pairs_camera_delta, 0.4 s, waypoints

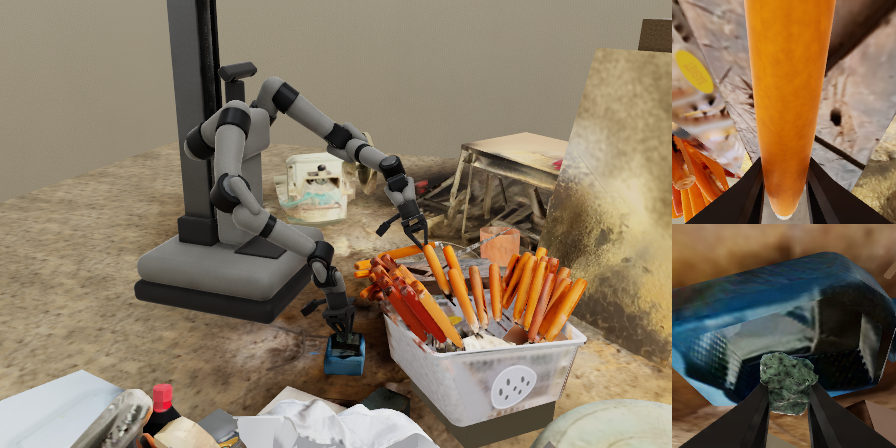R 28 307 1681, 23 94 25, 34 -32 88, 23. L 248 64 1711, 39 92 1, 14 -6 99, 25. Camera 941, 0 -94 -34

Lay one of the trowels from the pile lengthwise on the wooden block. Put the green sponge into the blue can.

R: position x=-1 y=+39 z=+16 rotation rx=+0.4 ry=+0.0 rz=+0.6 grip=-3 | L: position x=-1 y=+24 z=+10 rotation rx=+0.1 ry=-0.2 rz=+0.3 grip=-25
